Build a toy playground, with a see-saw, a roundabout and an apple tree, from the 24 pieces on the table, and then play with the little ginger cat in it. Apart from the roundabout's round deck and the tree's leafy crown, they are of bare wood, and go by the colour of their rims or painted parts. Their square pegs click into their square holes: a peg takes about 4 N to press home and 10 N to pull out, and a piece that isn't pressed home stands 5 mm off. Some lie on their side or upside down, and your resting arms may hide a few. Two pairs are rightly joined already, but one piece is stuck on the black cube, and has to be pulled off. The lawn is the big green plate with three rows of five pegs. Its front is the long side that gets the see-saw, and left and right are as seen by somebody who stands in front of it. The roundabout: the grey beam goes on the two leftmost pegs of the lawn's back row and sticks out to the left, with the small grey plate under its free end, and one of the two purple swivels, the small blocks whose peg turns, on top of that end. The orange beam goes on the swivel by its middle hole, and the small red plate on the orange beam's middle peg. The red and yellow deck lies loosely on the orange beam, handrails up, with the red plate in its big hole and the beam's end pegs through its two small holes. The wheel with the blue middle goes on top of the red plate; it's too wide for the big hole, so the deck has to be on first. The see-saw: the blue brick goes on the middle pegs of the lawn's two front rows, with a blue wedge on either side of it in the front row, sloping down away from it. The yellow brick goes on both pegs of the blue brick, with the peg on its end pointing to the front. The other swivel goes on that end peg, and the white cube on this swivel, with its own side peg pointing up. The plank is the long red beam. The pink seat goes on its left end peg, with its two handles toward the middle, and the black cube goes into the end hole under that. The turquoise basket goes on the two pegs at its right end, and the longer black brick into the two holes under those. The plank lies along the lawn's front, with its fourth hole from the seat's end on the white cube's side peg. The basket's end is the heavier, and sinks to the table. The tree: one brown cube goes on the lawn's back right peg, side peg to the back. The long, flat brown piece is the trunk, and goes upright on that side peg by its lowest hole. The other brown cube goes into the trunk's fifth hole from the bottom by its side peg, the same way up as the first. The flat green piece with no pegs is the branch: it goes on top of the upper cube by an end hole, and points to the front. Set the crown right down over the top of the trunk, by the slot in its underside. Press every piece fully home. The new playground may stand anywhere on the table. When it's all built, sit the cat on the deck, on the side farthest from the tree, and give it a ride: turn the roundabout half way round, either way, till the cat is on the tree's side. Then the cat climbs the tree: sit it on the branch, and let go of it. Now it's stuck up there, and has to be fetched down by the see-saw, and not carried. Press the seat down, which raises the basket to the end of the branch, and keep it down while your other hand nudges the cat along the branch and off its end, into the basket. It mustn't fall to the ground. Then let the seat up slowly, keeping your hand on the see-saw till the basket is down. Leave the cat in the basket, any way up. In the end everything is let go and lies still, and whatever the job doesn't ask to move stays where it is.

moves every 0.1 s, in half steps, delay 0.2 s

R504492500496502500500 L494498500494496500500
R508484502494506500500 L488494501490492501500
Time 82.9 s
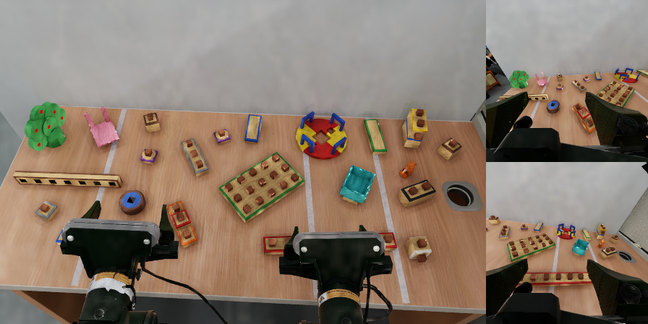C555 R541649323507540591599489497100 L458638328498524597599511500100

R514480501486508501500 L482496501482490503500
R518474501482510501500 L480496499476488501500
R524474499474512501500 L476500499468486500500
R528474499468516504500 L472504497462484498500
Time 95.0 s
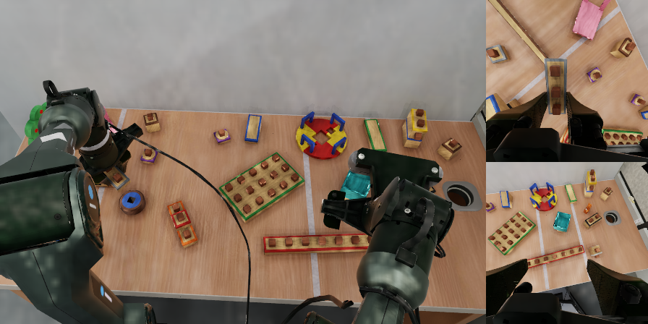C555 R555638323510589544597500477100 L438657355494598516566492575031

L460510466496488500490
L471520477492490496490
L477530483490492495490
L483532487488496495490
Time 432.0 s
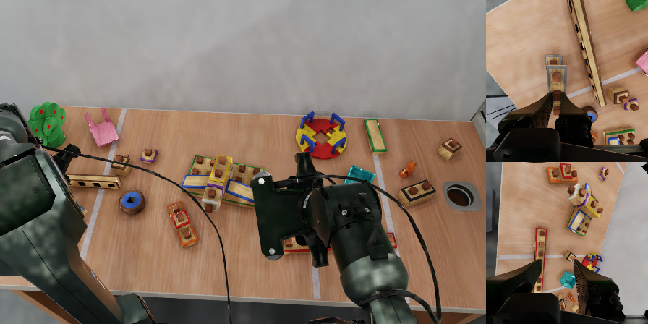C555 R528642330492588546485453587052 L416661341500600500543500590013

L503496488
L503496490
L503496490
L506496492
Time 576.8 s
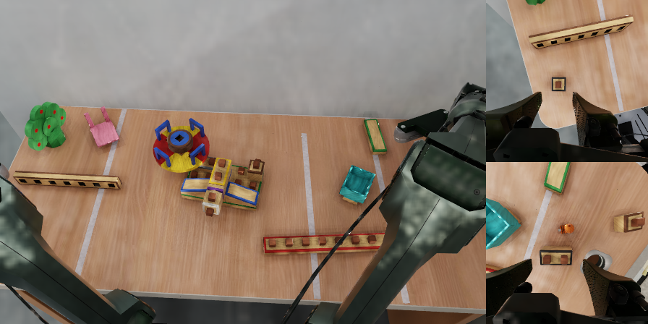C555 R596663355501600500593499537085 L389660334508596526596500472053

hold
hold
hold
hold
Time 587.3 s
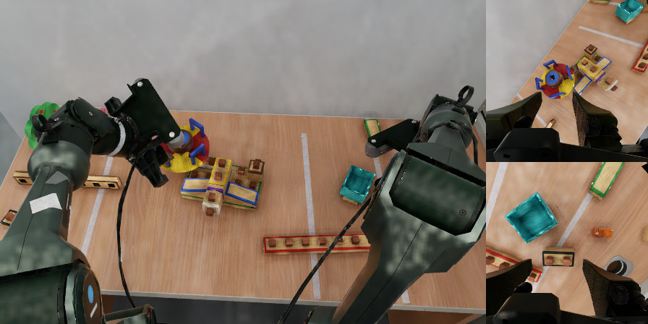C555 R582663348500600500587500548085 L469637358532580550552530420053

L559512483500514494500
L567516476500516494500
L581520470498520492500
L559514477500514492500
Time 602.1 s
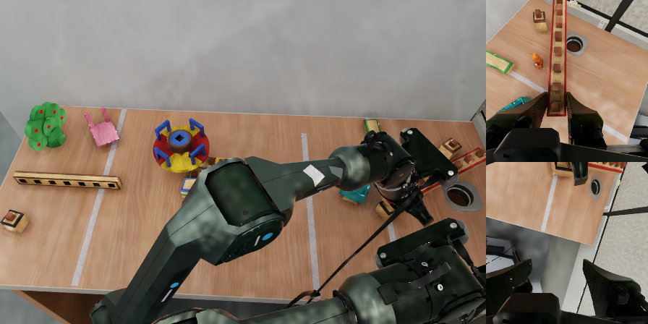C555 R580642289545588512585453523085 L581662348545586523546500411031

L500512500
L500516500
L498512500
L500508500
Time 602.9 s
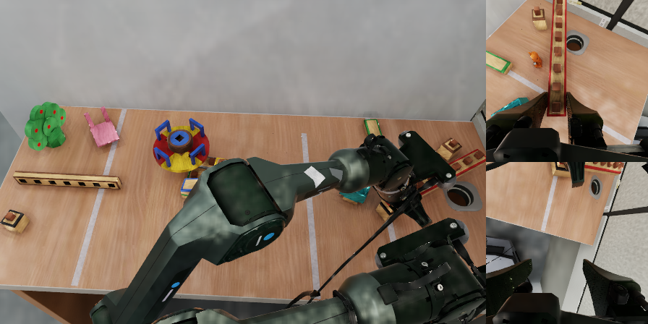C555 R580642289545588512585453523085 L581664348545586524546500411031

L498506498
L498506498
L498506498
L498506498
L498504498
L498504500
L498504500
L498504500
L498504500
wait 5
L492516496496500506490
L486532493495500512490
L479544489493500514490
L475554485491500518490
L473556485491500518490
L471558483489500521490
L473554485491500518490
L473554485491500518490
L473552485491500518490
L473552485491500518490
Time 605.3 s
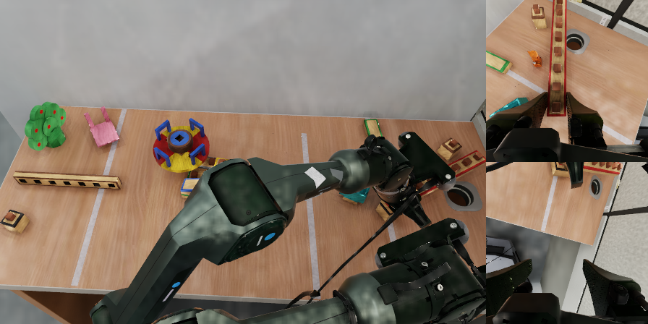C555 R580642289545588512585453523085 L581664348545586524546500411031

L485530491495500510490
L498508498498500502490
L500506500500500500490
L500508500500500500490
L500508500
L498510500
L498512498
L498512498
L498512498
L498512498
L498512498
L498510498
L498510498
L498510498
L496510498
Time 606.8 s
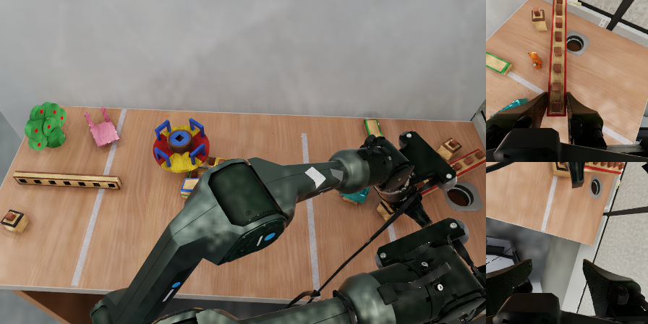C555 R580642289545588512585453523085 L582664348546586524546500411031

L496510498
L496510498
L496510498
L496510498
L496510498
L490516495496500508490
L482524491493500512490
L477536487491500515490
L471550483489500519490
L471550485489500519490
L469550484489500521490
L471548485489496521490
L471542485487494523490
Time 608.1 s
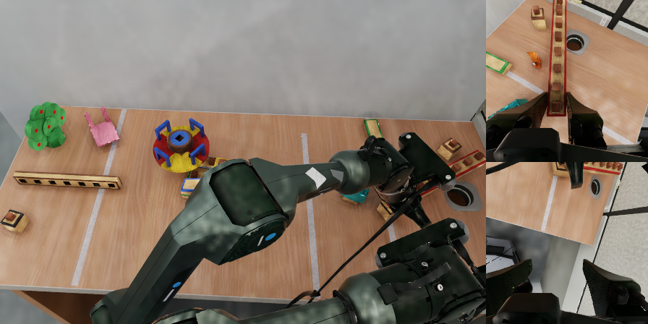C555 R580642289545588512585453523085 L582665348546586524546500411031

L471544483491494520490
L471544483497496518490
L471546483495502512490
L469546486492510508490
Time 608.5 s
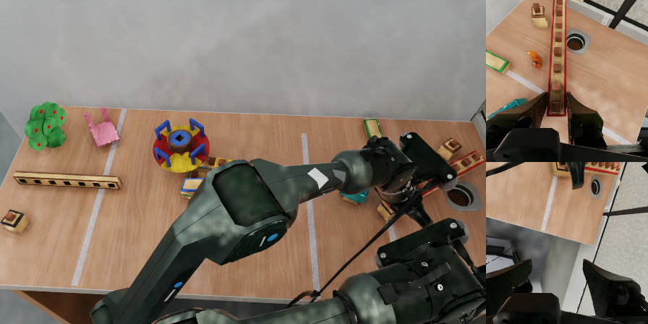C555 R580642289545588512585453523085 L582665348544586525548501412031

L471542487487510511490
L473542487483508515490
L471544485485500519490
L473544485491494520490
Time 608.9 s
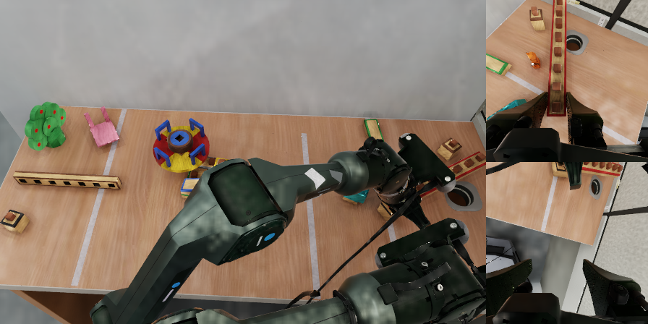C555 R580642289545588512585453523085 L582665348547585523544500410031

L484522493495492512490
L492502498498494504490
L496500500498496502490
L498500502500498500490
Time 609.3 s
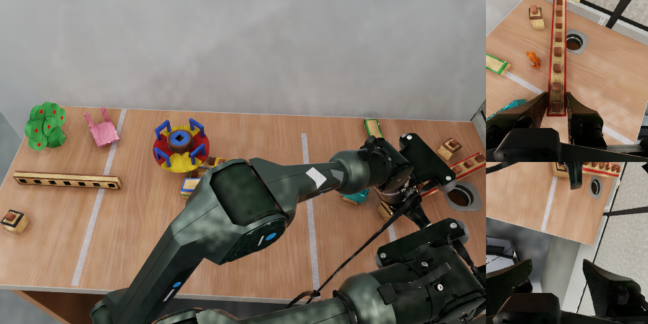C555 R580642289545588512585453523085 L582665348546586523545500411031

L496502500
L496502500
L496502500
L496502500
L496502500
L496502500
L496502500
L496502500
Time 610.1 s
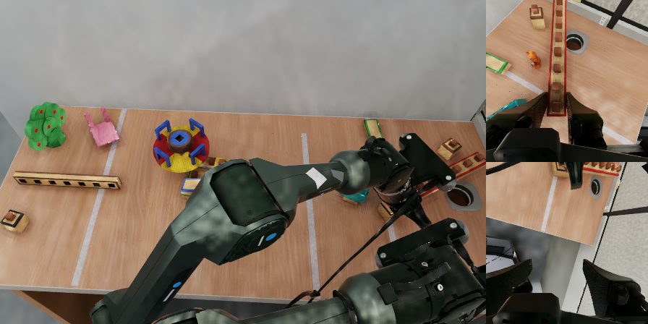C555 R580642289545588512585453523085 L582665348546586524546500411031

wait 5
L496480500
L494460502
L488430507498496500490
L487404513498492500490
L477378513500490496490
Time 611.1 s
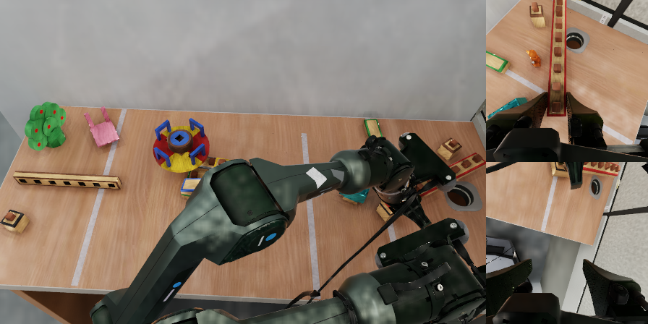C555 R580642289545588512585453523085 L580665347543588522546500411031

L475354519505488488490
L463334516509486482490
L479358515511490479490
L464362510509488480490
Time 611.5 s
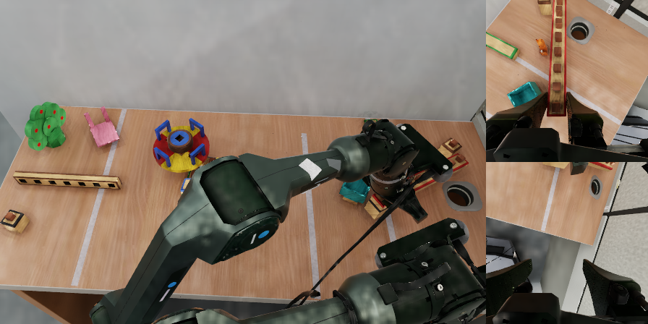C555 R580642289545588512585453523085 L572655347534592520551499414031

L444370501507486482490
L422366494505482484490
L419372492507482482490
L425384492509482482490
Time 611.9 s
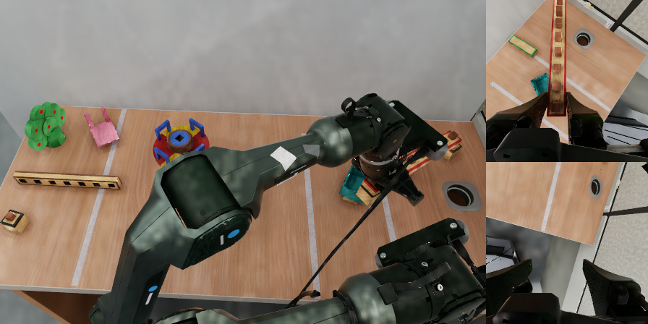C555 R580642289545588512585453523085 L562642346534592522558498418031

L435400491509484482490
L437412489509484482490
L433416489509484482490
L437420489509486482490
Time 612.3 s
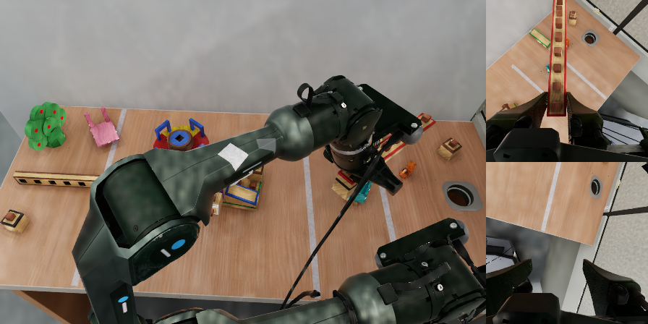C555 R580642289545588512585453523085 L549632343532591525565497424031

L435426489509484482490
L431430488509482482490
L437434489509484482490
L435440487511482481490
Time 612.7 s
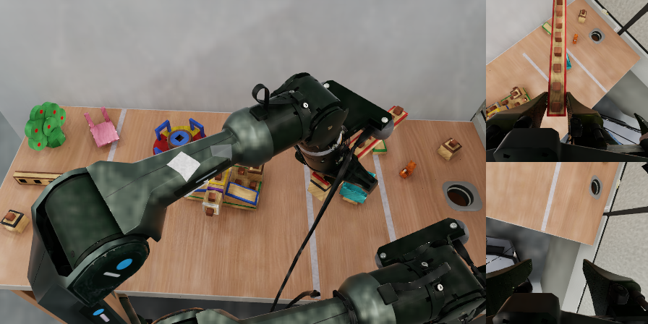C555 R580642289545588512585453523085 L536628339531591527572496431031

L433444485511480481490
L441448487511482483490
L439452489509480482490
L435458487509478482490
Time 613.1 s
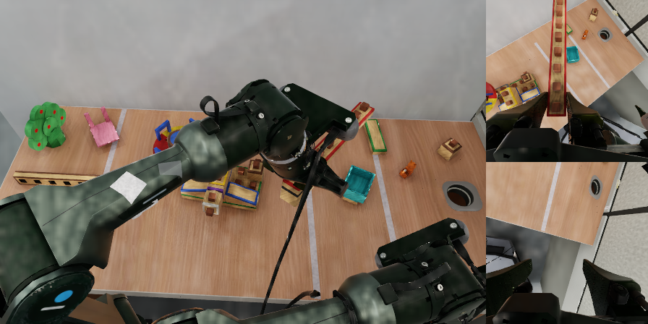C555 R580642289545588512585453523085 L524626335529591530579494439031

L445460491511482481490
L443464489511478481490
L439466487511476481490
L454466492511480483490
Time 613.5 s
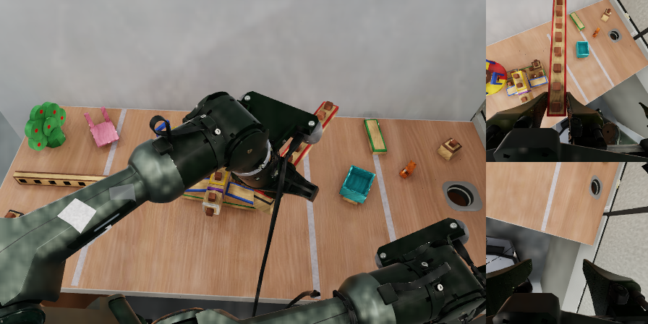C555 R580642289545588512585453523085 L513626332527591532585492449031

L450470493511476483490
L441476491513472481490
L458474496513478483490
L456476496513476483490
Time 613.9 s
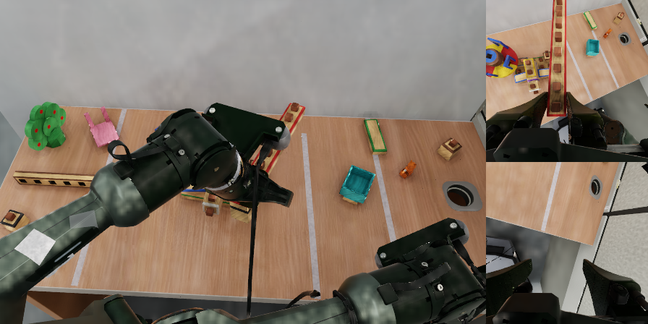C555 R580642289545588512585453523085 L502627329524590535592491461031

L452478497513472481490
L440484495513464479490
L438488495513460479490
L440488497513458481490
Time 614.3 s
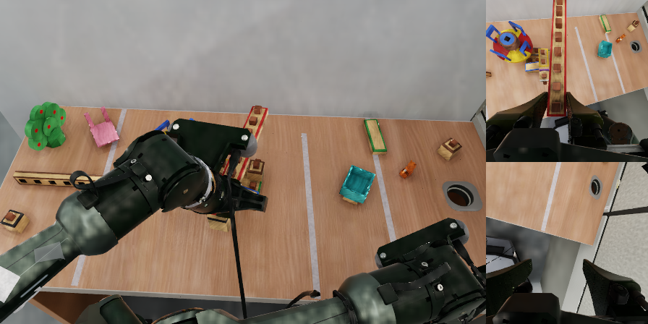C555 R580642289545588512585453523085 L492630326520590539597488477031

L442488499515458481490
L446486503517456481490
L448486505517456481490
L448484509519454479490
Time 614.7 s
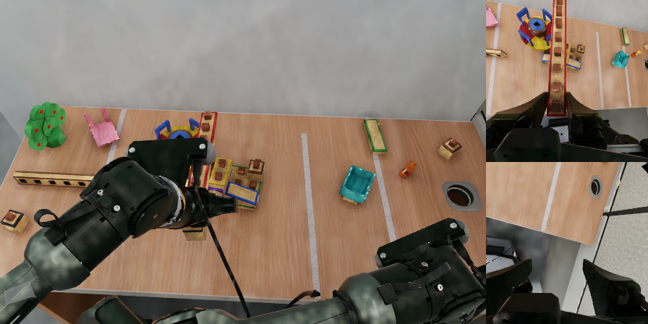C555 R580642289545588512585453523085 L481634323513589544599484501031

L450482509519454481490
L452480511521454481490
L455478512523456481490
L453478512523456483490
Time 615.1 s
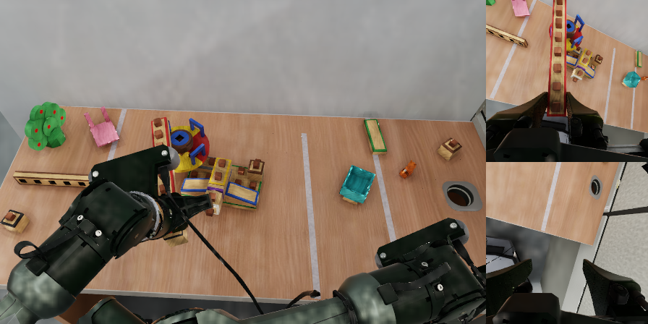C555 R580642289545588512585453523085 L472637322505587549594479527031

L455476514525456483490
L457474516527456483490
L457474516527456485490
L457472516529456486490
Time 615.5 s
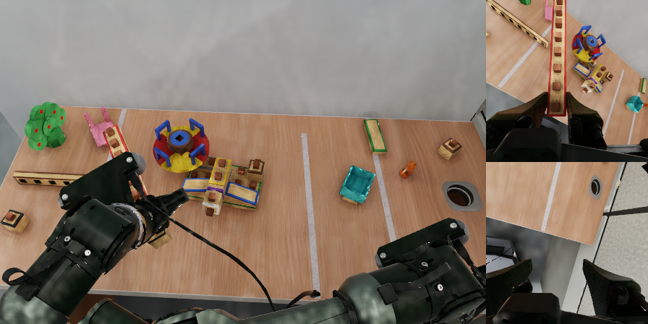C555 R580642289545588512585453523085 L463638322495585552582474550031

L455472516531456486490
L453472514531456488490
L453476512529456488490
L453480512528458493490
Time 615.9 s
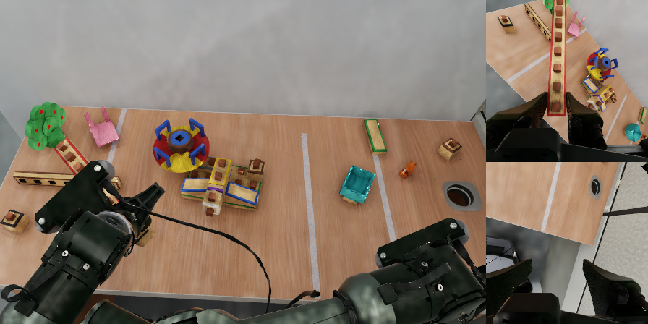C555 R580642289545588512585453523085 L454640321483582555565467569031

L453484512528458495490
L457492512522464497490
L463496512516468499490
L471508512506476502490
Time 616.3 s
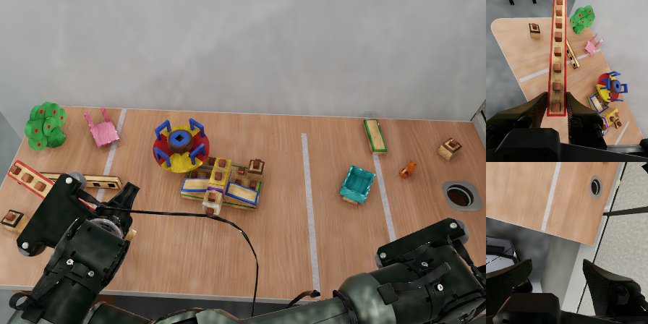C555 R580642289545588512585453523085 L446642320469579552544463582031

L477516511498482504490
L482528509486486507490
L486532507480490509490
L493520510488494507490
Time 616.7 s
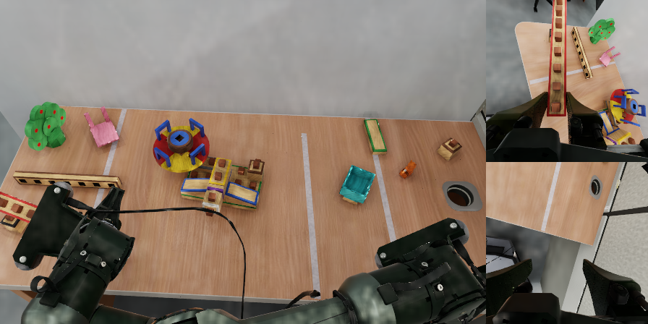C555 R580642289545588512585453523085 L441648318459582540532472590031

L495514510490498505490
L496512508490500503490
L498512508490500503490
L501506512496502502490
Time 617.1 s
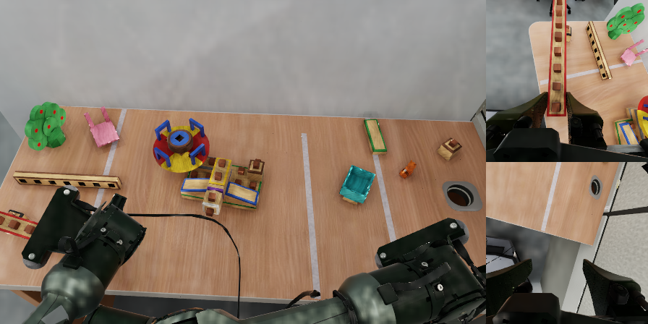C555 R580642289545588512585453523085 L438655315453585525528488595031

L501504514498502500490
L501502516500502500490
L503502516500502500490
L503498516
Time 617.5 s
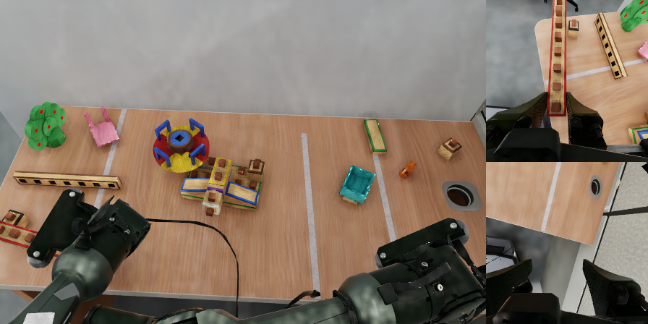C555 R580642289545588512585453523085 L438658314452586516527497596031

L503498516502504500490
L501500516502504500490
L503498518
L503494520506504498490
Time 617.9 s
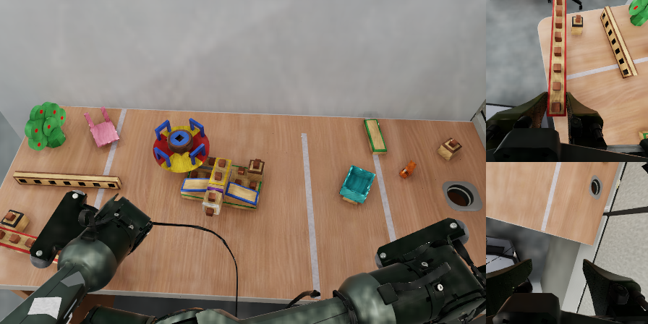C555 R580642289545588512585453523085 L437660312450586511527503596031

L505490522510502497490
L505490524510504497490
L505488524512504497490
L505488524512504497490
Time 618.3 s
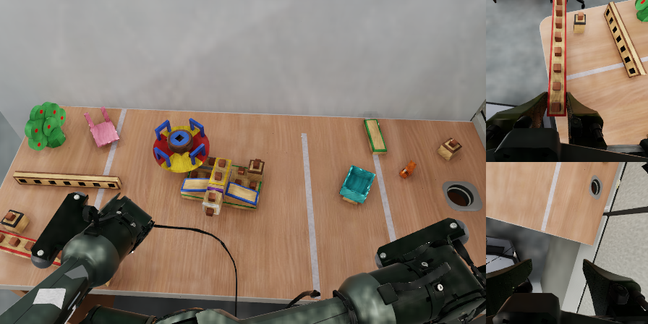C555 R580642289545588512585453523085 L437660312450586509527505596031

L505488522510504497490
L503490518508502498490
L503494512
L500496506
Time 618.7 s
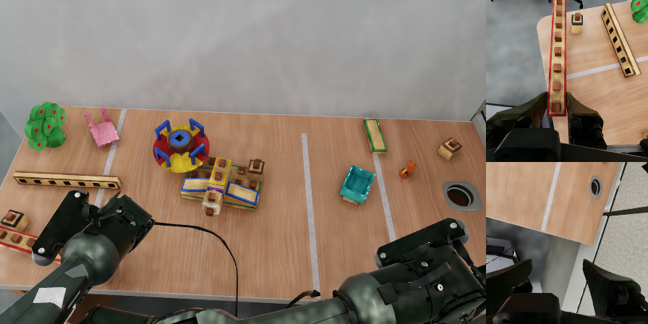C555 R580642289545588512585453523085 L438660314451586512527502596031

hold
hold
hold
hold
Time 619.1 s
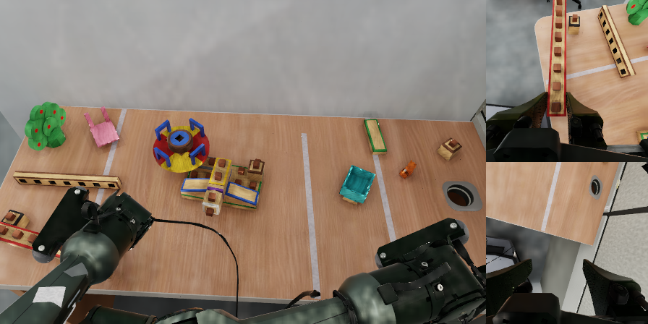C555 R580642289545588512585453523085 L438659315451586513528501596031

L505500514502502500490
L509500528
L512500535
L512502535
L509504528
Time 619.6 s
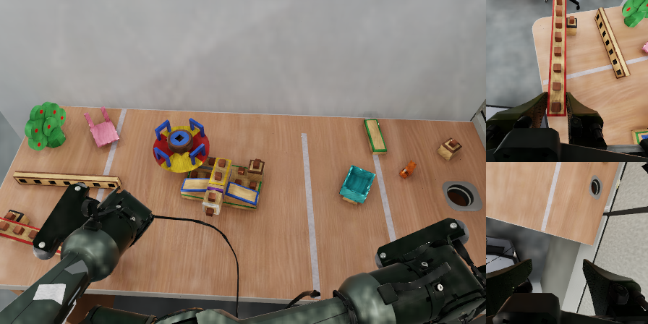C555 R580642289545588512585453523085 L438659318451586515528499596031

L509504522500502502490
L509504520
L507504518
L507504512
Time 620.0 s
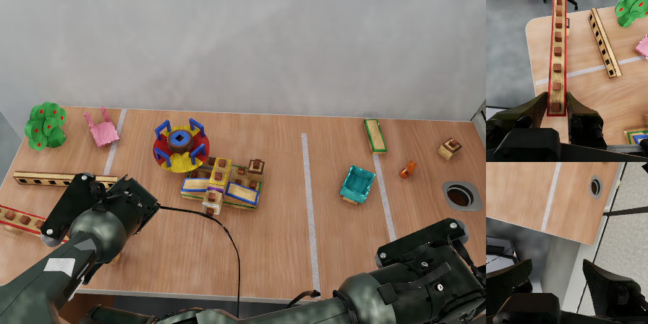C555 R580642289545588512585453523085 L439659322451586515529500596031

L504510506
L504516502
L502518500
L502516496
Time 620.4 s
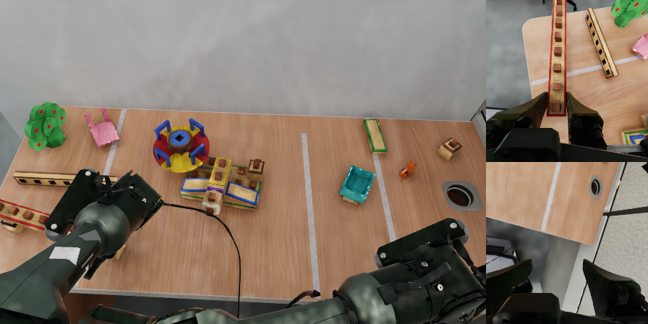C555 R580642289545588512585453523085 L440659324451586516529499596031

L502512494
L502510492
L502508492
L502508492
